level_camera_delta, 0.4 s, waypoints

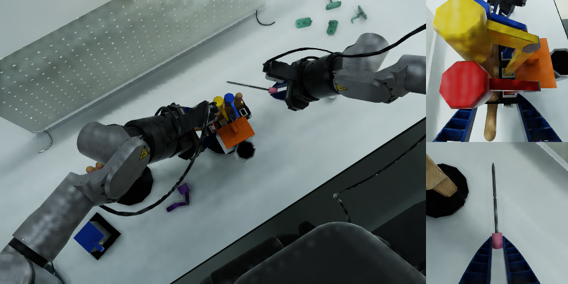R 163 997 333, -46 88 13, 22 -3 97, 15. L -19 906 219, 56 76 33, 48 3 -88, 54. Camera 1055, 0 98 20, 100 0 0

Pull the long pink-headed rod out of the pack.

R493539489497505501485 L494498508500503499490
